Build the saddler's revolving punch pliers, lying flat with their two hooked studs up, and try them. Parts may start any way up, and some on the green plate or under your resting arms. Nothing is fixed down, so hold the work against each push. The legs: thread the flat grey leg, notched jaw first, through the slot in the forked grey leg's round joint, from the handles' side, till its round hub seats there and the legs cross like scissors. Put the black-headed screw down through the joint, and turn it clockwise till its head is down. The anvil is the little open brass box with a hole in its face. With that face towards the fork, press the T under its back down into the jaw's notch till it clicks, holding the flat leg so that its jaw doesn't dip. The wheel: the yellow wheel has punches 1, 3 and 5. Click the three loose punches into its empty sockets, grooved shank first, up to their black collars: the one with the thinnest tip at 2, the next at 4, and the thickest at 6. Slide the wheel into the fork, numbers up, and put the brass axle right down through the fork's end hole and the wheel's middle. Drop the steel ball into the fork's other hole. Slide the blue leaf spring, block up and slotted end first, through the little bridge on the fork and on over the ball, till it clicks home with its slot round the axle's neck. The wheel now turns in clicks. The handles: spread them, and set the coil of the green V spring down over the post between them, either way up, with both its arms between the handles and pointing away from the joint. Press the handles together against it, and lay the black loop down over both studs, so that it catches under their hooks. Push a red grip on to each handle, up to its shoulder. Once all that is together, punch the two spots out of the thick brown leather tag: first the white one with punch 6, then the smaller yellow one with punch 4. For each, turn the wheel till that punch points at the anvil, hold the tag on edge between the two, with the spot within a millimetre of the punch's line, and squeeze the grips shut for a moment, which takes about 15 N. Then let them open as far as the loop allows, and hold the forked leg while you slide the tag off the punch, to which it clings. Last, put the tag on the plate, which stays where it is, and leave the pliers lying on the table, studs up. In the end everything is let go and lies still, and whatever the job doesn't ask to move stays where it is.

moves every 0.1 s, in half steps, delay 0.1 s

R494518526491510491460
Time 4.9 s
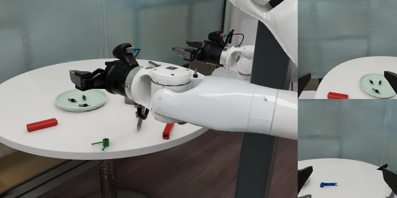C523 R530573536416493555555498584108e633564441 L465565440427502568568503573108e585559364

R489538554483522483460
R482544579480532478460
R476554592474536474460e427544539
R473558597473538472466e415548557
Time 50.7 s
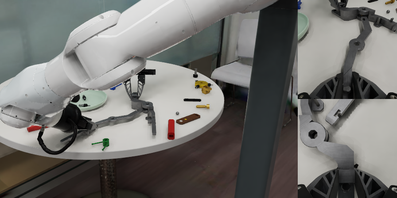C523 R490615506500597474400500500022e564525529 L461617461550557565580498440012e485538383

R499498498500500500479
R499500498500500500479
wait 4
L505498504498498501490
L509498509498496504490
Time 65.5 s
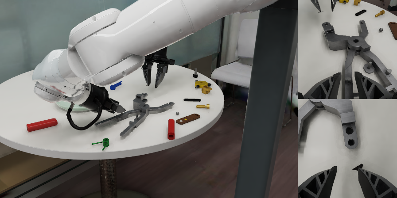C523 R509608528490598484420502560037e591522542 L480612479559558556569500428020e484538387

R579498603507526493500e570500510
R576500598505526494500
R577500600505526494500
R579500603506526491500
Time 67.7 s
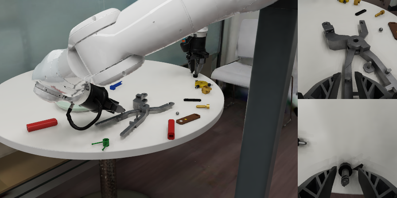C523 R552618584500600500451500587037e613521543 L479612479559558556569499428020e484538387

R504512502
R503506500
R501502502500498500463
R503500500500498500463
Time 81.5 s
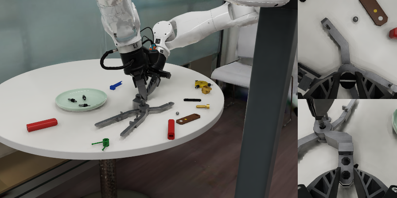C523 R497614513469570435410499543022e587539534 L498605490527596502510499401021e481504420

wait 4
L500500500
L498500501
L498506501
L500512500
L502516499
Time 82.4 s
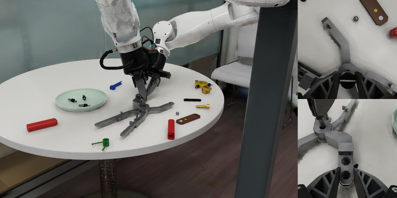C523 R497614513469570435410499543022e587539534 L498606490527596503510500401021e482504420

L502518499
L502518499
L502518499
L502514499
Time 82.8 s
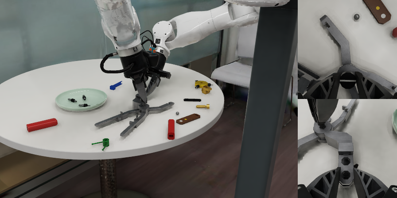C523 R497614513469570435410499543022e587539534 L498608490527596502510500401021e482506420

L502512499
L502510499
L502510499
L500508497
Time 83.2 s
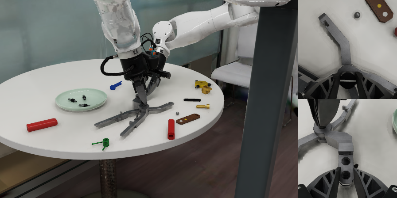C523 R497614513469570435410499543022e587539534 L498610490527596502510500401021e482507421

L500506497
L500504497
L500504497
L500504497
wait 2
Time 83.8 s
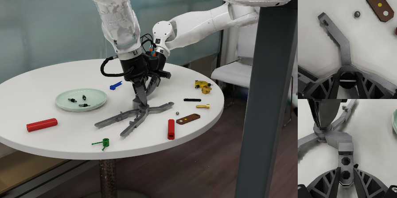C523 R497614513469570435410499543022e587539534 L498611490527596503510500401021e482507421

hold
L500500500500500500514
L500500500500500500512
L500500500500500500510
hold
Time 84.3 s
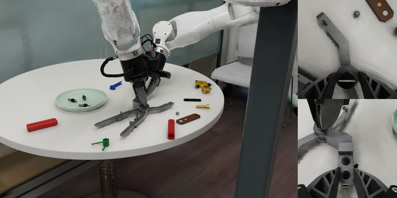C523 R497614513469570435410499543022e587539534 L498611490527596502510500401031e482507421

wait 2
L498500501497480502500
L498500501495462506500
L503498500493446507500
L503496500491434509500
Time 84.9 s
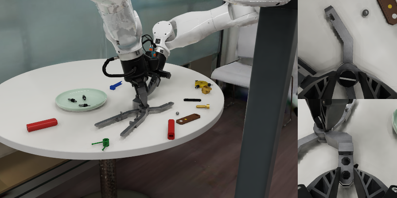C523 R497614513469570435410499543022e587539534 L497611490521598505535497406031e481508419

L506496501491432509500
L507498500491432509500
L506498498491432509500e497542482
L504498499491432509500e500550486
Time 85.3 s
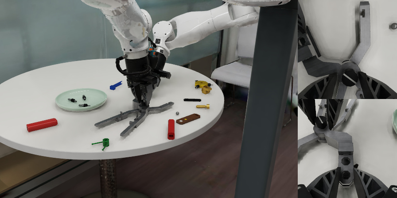C523 R497614513469570435410499543022e587539534 L496611490510599506577496436031e481510418

L508498501491432509500
L508498501491432509500
L496496498488434514500e517434552
L491496491486432515500e516454545
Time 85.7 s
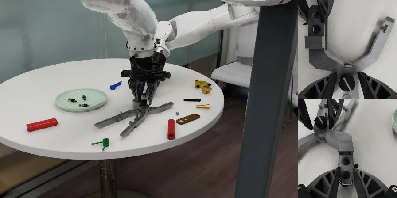C523 R497614513469570435410499543022e587539534 L498611491505600505595497470031e482510419

L490498490488452511468e513470530
L490498490491474509468e507484517
L495498496497494502479
L496498498498500501479
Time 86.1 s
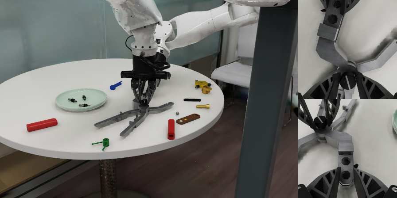C523 R497614513469570435409499542022e587539534 L498610490500600501600500491022e483506424

L496498498498500501479
L496498498
L496498498
L496498498
L496498498
L496498498
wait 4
L499502498500500500514
L499502498500500500506
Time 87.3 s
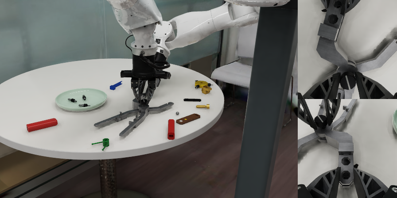C523 R497614513469570435409499542022e587539534 L497610490500600500600500490022e483506424

hold
hold
hold
hold
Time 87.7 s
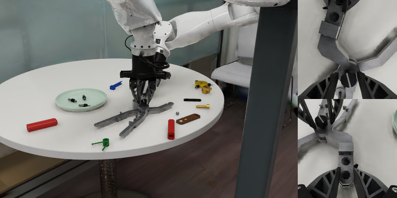C523 R497614513469570435409499542022e587539534 L497610490499600500600501490027e483505424

hold
L502498499500504500500
L500496497500508500500
L500496497500506500500e503480508
Le504480509
L502498499498502501473
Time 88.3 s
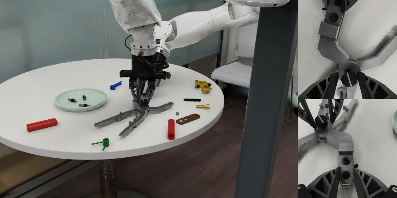C523 R497614513469570435409499542022e587539534 L496610489499600500599501487027e483504424

L504500499500500500473
L500500500500500500480
L500500500500500500480
L500500500500500500480
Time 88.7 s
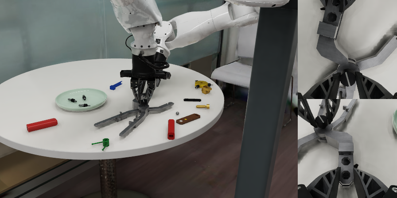C523 R497614513469570435409499542022e587539534 L497610489499600500599501487021e484503424

hold
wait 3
L500500500500542500490
L500502500500584500490
L500500500498608501490e531432544
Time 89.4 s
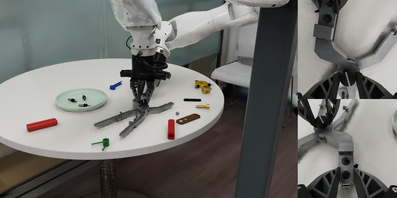C523 R497614513469570435409499542022e587539534 L497610489500600501594500465021e485500426

L499500498498618504490e539430549
L499498496496616505490e536448541
L500498497498604504490
L502500499498600501490
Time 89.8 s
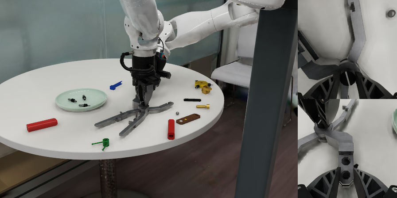C523 R497614513469570435410499543022e587539534 L497610490500600502539502408021e490491433

L502500499498600501490
L502498499497600502490
L502498496497598502490e506494505
L502500499498598501490e500500500
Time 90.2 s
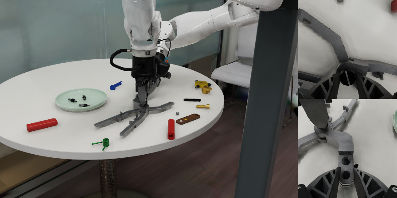C523 R497614513469570435409500542022e587539534 L497610490500600501466500406021e494487436

L502502499500598500490
L500500497500598500490
L500500497498598501490
L500500497497598502490
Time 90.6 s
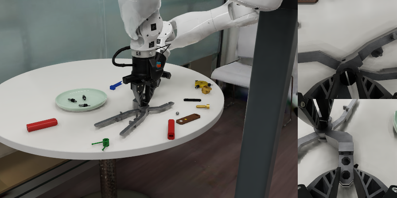C523 R497614513470570435409500542022e587539534 L497611490501600501412501453021e494487436

L500500497498598501490e488512489
L500500497498598501490e484514487
R501502504 L499500498500600500490
R501502504 L499502498500604500490
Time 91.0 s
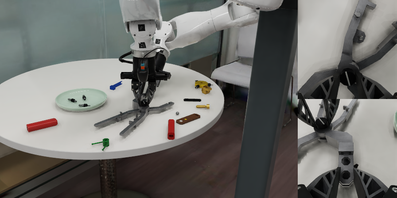C523 R497614512470570435409500542022e587539534 L498611490500600501402500521021e494487436

R501502504 L498500497498608501490
R501502504 L496500498498592504490
R501502504 L496498498498570504490
R501502504 L496498498498560501490
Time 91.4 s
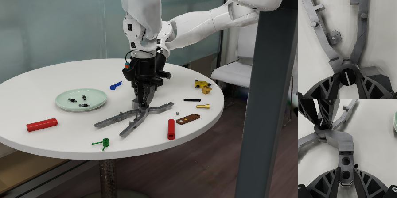C523 R497614512470570435409500542022e587539534 L498611490501600500436500577021e497485439

R501502504 L494498499498560501490e511494509
R501502504 L494500499500560503490
R501502504 L500500500500500500490
R501502504 L500500500500500500490
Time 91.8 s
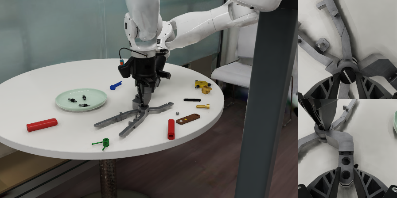C523 R497614513469570435409499542022e587539534 L499611490501600500459500591020e499484441

R501502504 L500500500502512499490
R501502504 L497500500500508500490
R501502504
R501502504
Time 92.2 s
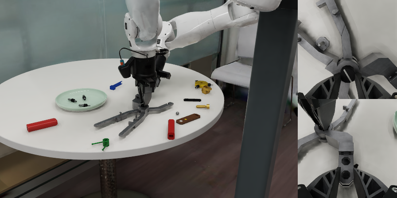C523 R497614513469570435409500542022e587539534 L499611490502600500464500593018e499484441

R501502504 L497500500500500503514
R501502504 L497500500500500503510
R501502504 L497500500500500500507
R501502504
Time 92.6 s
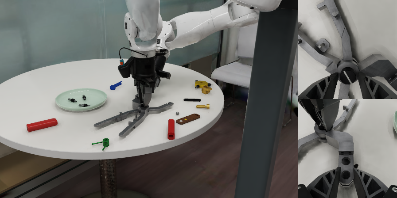C523 R497614513469570435409500542022e587539534 L498611490501600500464500593028e499484441

R501502504
R501502504
R501502504 L494500499500500503500
R501502504 L491500497
R501502504 L493500497
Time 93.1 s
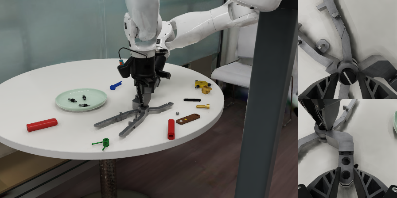C523 R497614513469570435409500542022e587539534 L497611489500600500464501593028e499484441

R501502504
R501502504 L498500501501500502472
R501502504 L498500501501500502472
R501502504 L500500500500500500480
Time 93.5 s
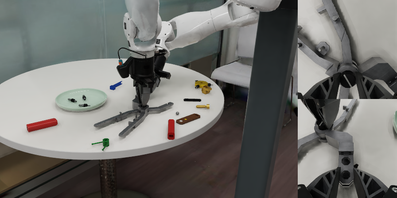C523 R497614513469570435409500542022e587539534 L497611489500600500464500593021e500484441

R501502504 L500500500500500500480
R501502504 L500500500500500500480
R501502504 L500500500500516500490
R501502504 L500500500500532500490
R502502503 L500500500500538503490
R502502503 L500500500500500500490
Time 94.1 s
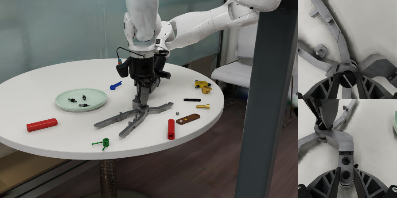C523 R497614513469570435409500542022e587539534 L497611489500600500481500598021e500484441

R501502504 L500500500500500500490
R501502504 L500500500500506500490
R502502503
R502502503
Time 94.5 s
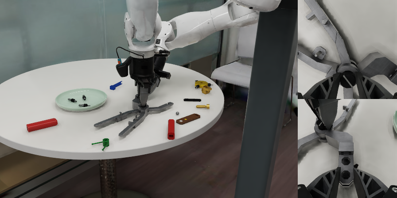C523 R497614513469570435409500542022e587539534 L497611489500600500481500598021e501483442

hold
R501502504500500497514 L500500500500502500514
R501502504500500497509 L500500500500502500512
R504492509502500499506 L500488500500500500510
R504478512 L503476500
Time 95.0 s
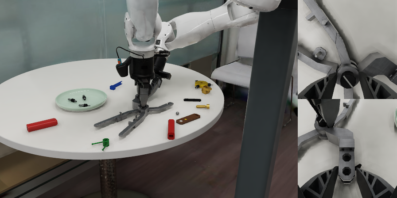C523 R497615514470571436409501542031e587539535 L497611489499600500481500598031e501482441

R507466520 L503458500
R507460524 L503448500
R530468525508486504507 L497466500504480495500
R552480522516470506507 L496490498507460493500e468500468
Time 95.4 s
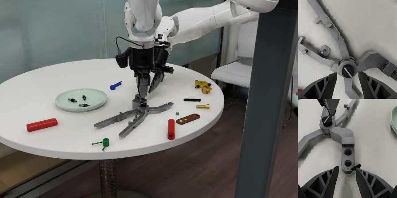C523 R502610519472572437408499539033e590536537 L497603489500600501476499597031e500478438

R579484526525454504500 L491504491506442488500
R594484530529444504500 L496506491507434483500
R598482532531442505500 L492506489507430483500
R597484530532442507500 L492506489506430481500
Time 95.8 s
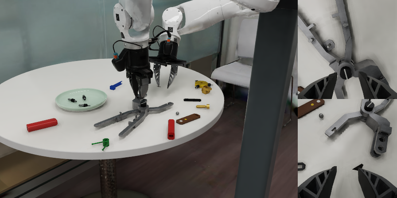C523 R521609525492584446400492502037e598530541 L494603488507599508435498576031e493480430

R598484532532442507500 L492508489505430479500
R599484531531442505500e564452514 L490508490502428479500
R599484531532444504500e567452509 L492506489501430477500
R601484529532442504500 L490506490501430477500
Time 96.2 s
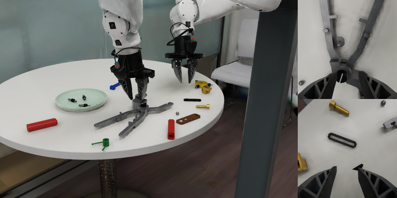C523 R542607533508595468409494460037e611522543 L492604486515598515407509535031e485485420

R584486522525450504500 L489506488500430476500
R567488516521460505500 L490506490498432472500e470540443
R533492506509478503500 L489506491495434472500e475540447
R510496493501494502500 L487504492495432472500
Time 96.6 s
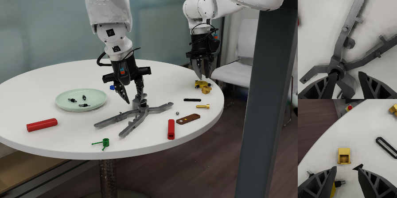C523 R556605538512598486424500435037e622517543 L489606484524594523406528480031e479491410

R497498495 L486504490495432472500
R498496497 L485506489494434470500
R496496498e493486505 L485506489490434468500
R496496498e493484505 L484506491490434468500
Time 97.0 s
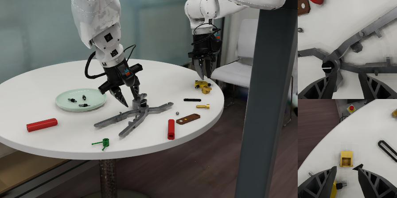C523 R556605537512598486424500435037e623517542 L487606482530590530430542442031e477496403

R497496500 L484506491487436468500e493530469
R496496498 L485508489486438466500e494532467
R496496498 L486506490486438463500
R496496498 L485506489486438463500
